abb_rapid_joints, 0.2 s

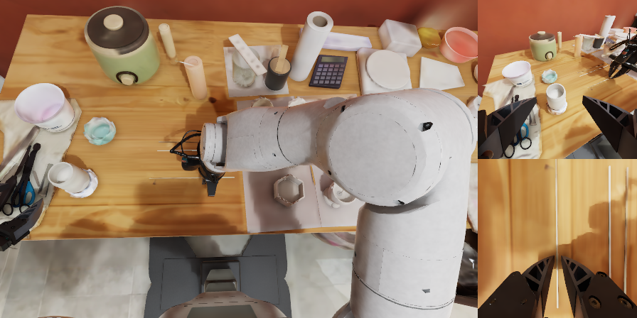R joints -145 94 121 -102 106 18 17, 348 34 12, 1 21 -98, 100 0 1, 12. L joints 130 -63 -167 -129 -16 49 -83, 257 405 192, 75 -32 -58, -41 -91 -2, 90. Camera 146 1 721, 34 -7 -94, -3 -100 7
T_ROB_R: MoveAbsJ [-145.0,94.3,120.9,-101.6,105.8,18.3,17.5], vmax, fine, tool0;
T_ROB_R: g_MoveTo 12.2;
T_ROB_L: MoveAbsJ [129.9,-62.9,-167.0,-129.5,-15.6,48.9,-83.0], vmax, fine, tool0;
T_ROB_L: g_MoveTo 89.8;

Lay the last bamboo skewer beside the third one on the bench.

T_ROB_R: MoveAbsJ [-145.0,94.2,120.9,-101.7,105.8,18.3,17.4], vmax, fine, tool0;
T_ROB_R: g_MoveTo 13.1;
